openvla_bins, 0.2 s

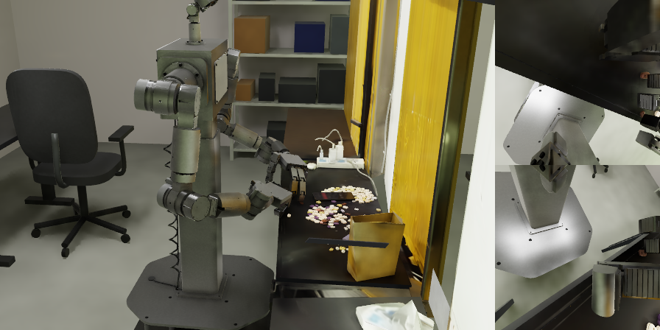R 61 168 1955, -38 72 59, -83 1 -55, 124, tips -60 -28 152, -100 -166 147, -82 -195 141, -6 -90 64. L 140 98 2154, -47 87 15, 67 46 -59, 125, tips -62 50 146, -91 186 128, -76 222 117, -11 105 31. Base. Camera 856, 0 -94 -34

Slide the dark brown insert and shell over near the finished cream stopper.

133 129 125 129 109 121 255 128 128 128 128 128 128 128 128 128 128 128 128 128 126 134 128 148 135 245 128 128 128 128 128 128 128 128 128 128 128 128 128 128 128
